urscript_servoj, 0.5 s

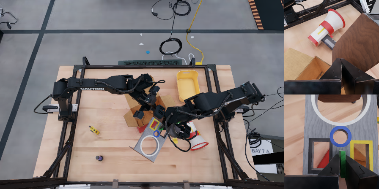R joints 18 91 95 -61 2 -47, -120 -81 269, -14 53 -84, 46 78 42, 5. L joints 5 109 97 -34 26 25, -30 -59 233, -38 -67 -64, -86 50 -2, 0. Camera -299 -2 1032, 41 2 -91, 0 -100 -2
servoj([0.3191, 1.5947, 1.6659, -1.0614, 0.0360, -0.8187]) # right
rq_move(239) # right
servoj([0.0900, 1.9005, 1.6971, -0.5863, 0.4505, 0.4347]) # left
rq_move(255) # left

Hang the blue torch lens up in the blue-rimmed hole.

servoj([0.3210, 1.5947, 1.6659, -1.0613, 0.0350, -0.8187]) # right
rq_move(255) # right
servoj([0.0285, 1.7909, 1.4636, -0.4423, 0.4035, 0.3871]) # left
